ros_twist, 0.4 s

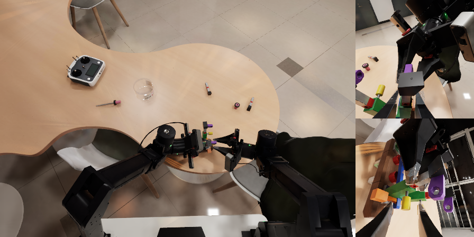R 334 -154 123, 35 90 -27, 54 4 84, 33. L 329 -110 140, 14 -95 -26, -98 -9 -20, 21. Camera 48 6 877, 48 -1 -88, -3 -100 -1

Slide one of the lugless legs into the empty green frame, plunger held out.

right_twist: {linear: {x: 0.000, y: 0.000, z: 0.000}, angular: {x: 0.00, y: 0.00, z: 0.00}}
right_gripper: {position: 0.034}
left_twist: {linear: {x: -0.001, y: 0.001, z: 0.003}, angular: {x: -0.02, y: -0.01, z: 0.00}}
left_gripper: {position: 0.024}
